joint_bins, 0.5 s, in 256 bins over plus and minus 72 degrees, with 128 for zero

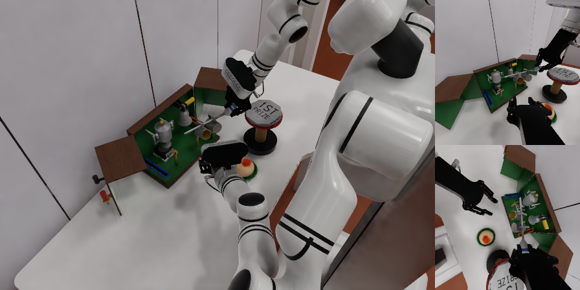R joints 145 96 -44 103 -25 -2 -1, 350 -50 180, 38 4 -92, 87 -36 34, 24. L joints -4 -75 -28 -111 50 17 93, 318 107 136, 64 -57 -51, -69 -72 -6, 41. Camera 6 583 849, 34 -56 -76, -85 -53 0

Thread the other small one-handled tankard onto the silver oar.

112 131 129 114 114 124 115 65 128 128 128 128 128 128 128 167
